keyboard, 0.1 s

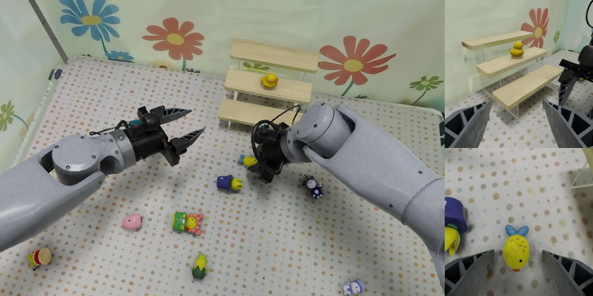R 73 795 352, -46 87 19, 38 0 92, 47. L -61 695 394, 79 29 54, 57 0 -82, 52. Camera 819, 0 90 43, 100 0 0

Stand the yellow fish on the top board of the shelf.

R> x4
